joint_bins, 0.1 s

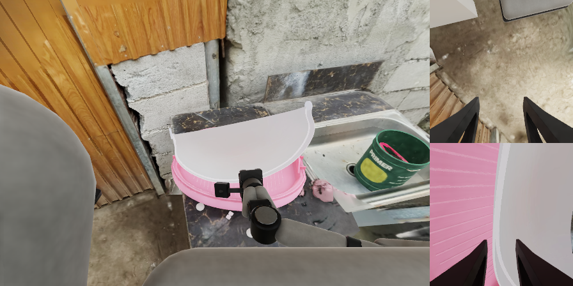R joints -5 32 -63 -111 -71 60 -26, 469 -45 70, 77 0 -64, 63 8 77, 28. L joints -54 96 -79 -105 -7 -17 -48, 300 392 174, -4 -17 -99, -97 22 0, 44. Torso joints 706. Base. Camera 65 60 663, 69 0 -72, 0 -100 -1

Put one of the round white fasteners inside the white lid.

128 128 128 128 128 128 128 85 128 128 128 128 128 128 128 128 128 128 128 128
